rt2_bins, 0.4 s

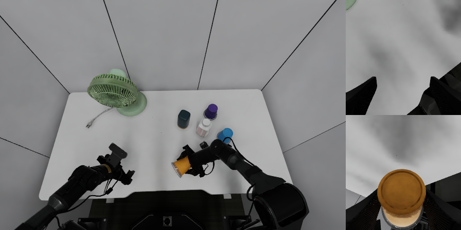R 252 -82 90, -7 56 -82, -81 -51 -28, 60. L 235 174 136, 33 -25 -91, -58 -81 1, 87. Camera 79 -19 885, 47 -2 -88, -1 -100 2

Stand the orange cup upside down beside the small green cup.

0 142 120 133 115 72 139 107 128 128 128 128 128 128 31
